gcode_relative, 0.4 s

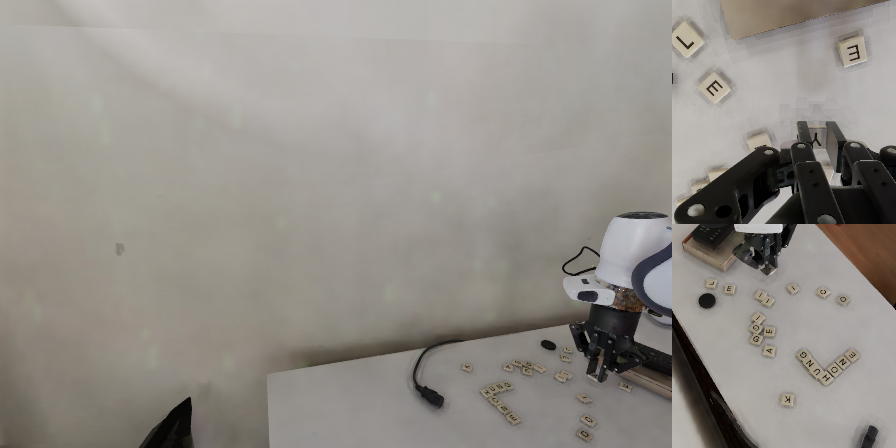R 437 -191 37, -1 1 -100, -100 -5 1, 18. Camera 113 523 545, 89 -34 -30, -36 -93 0

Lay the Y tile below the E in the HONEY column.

G91 G1 X-6.9 Y50.1 Z-0.3 A-0.2 B0.0 C-16.3 S0.0
